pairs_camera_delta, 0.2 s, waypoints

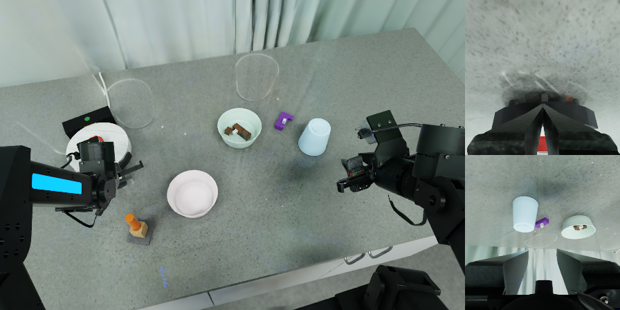R 238 11 582, -25 -21 95, -94 29 -18, 36. L -308 57 752, -28 -3 96, -89 39 -25, 0. Camera 713, 1 -52 -85

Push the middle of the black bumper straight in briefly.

R: position x=+0 y=+0 z=+0 grip=+1 | L: position x=+0 y=+1 z=-3 rotation rx=+0.8 ry=-0.7 rz=+0.0
